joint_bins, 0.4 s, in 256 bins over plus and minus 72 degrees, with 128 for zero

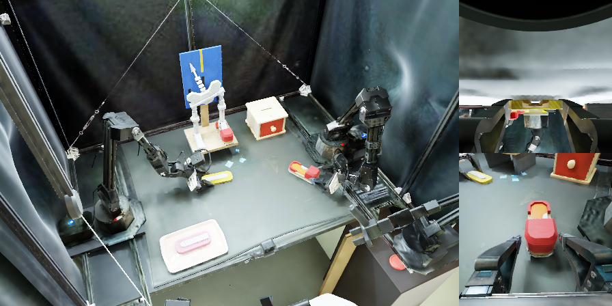R joints 82 24 45 144 -86 -12, -107 -323 44, 80 48 -36, 51 -86 -1, 60. L joints 20 16 56 33 -41 -11, 58 74 9, -10 -82 -57, 99 -12 -1, 51. Camera -826 349 1153, 63 -26 -73, -38 -92 0

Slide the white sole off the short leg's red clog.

126 129 130 126 131 129 241 128 128 128 129 128 128 158
